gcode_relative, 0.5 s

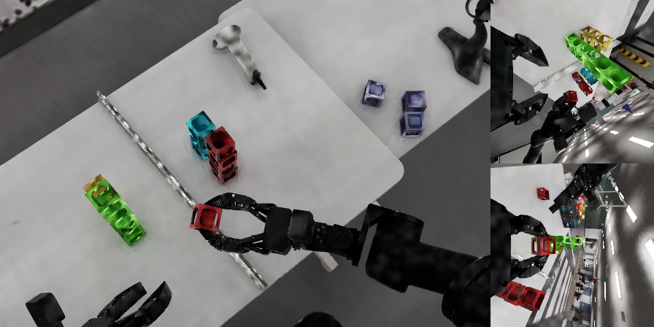R 407 -105 180, 78 61 -15, 63 -77 13, 44. L 374 49 154, 19 -86 -47, -52 -50 70, 73. Camera 153 16 1167, 28 -23 -93, -64 -77 0

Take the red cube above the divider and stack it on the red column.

T1 G91 G1 X40.4 Y-46.0 Z24.3 A-1.4 B9.2 C-17.2 S0.0
T2 G91 G1 X-1.5 Y64.4 Z-24.5 A16.7 B-7.4 C2.2 S73.6
